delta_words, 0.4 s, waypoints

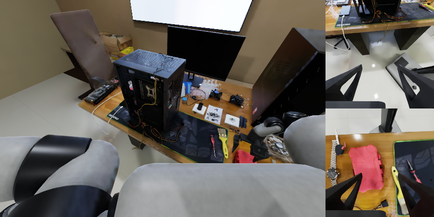R 393 556 226, -21 91 -36, -86 0 52, 89. L -336 546 138, 48 61 63, 79 0 -61, 89. Base. Camera 634, 0 72 70, 100 0 0

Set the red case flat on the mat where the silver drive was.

R right 0 tipaway 0 open 1 L open 1 B491482522
